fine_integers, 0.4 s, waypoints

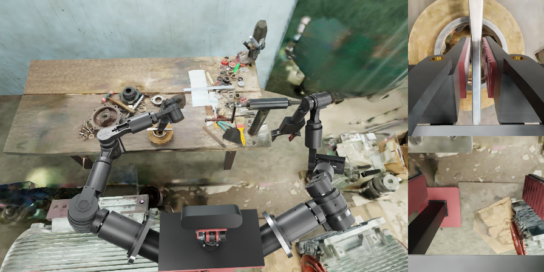R 450 -431 153, 3 1 -100, -2 -100 -1, 86. L 593 258 80, 17 30 -94, 99 -6 16, 12. Camera -136 30 1343, 47 -3 -88, -4 -100 1
45050,-43079,15282,-31266,268,-518,8560,59286,25824,7998,-21515,-20860,-5116,1201

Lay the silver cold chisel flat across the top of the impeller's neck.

45041,-43075,15273,-31269,259,-513,8560,59131,25832,7507,-21549,-20841,-5037,0
